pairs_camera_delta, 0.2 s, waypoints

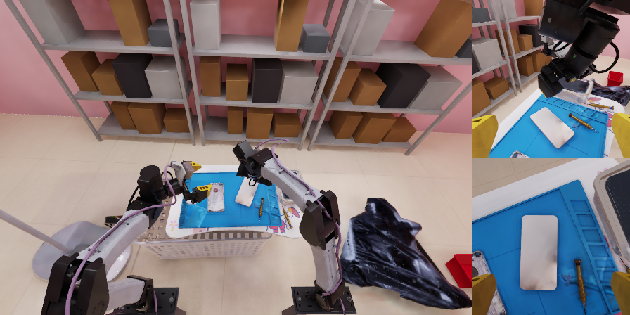R 85 77 892, 13 22 97, 95 26 -19, 93. L -118 70 748, 87 -29 41, 49 67 -56, 93. Camera 897, 2 -66 -75

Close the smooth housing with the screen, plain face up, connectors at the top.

R: position x=+2 y=+4 z=+1 rotation rx=-0.4 ry=+0.6 rz=-0.3 grip=+1 | L: position x=+0 y=+0 z=+0 grip=+1
